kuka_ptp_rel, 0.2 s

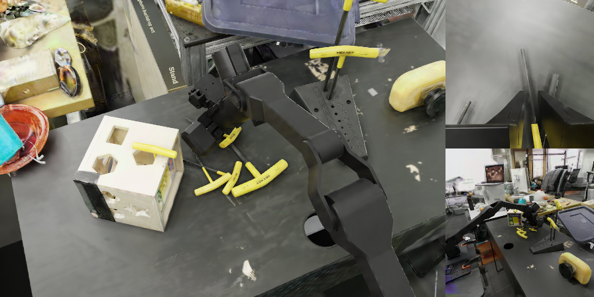R joints 1 155 133 -37 -14 -21, 629 49 21, 49 25 -83, 44 -90 -1, 13. Camera 95 264 783, 51 -24 -83, -42 -91 0

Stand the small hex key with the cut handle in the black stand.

PTP_REL {A1 -0.04, A2 0.26, A3 0.03, A4 0.27, A5 -0.02, A6 -0.04}
GRIP(13.5)
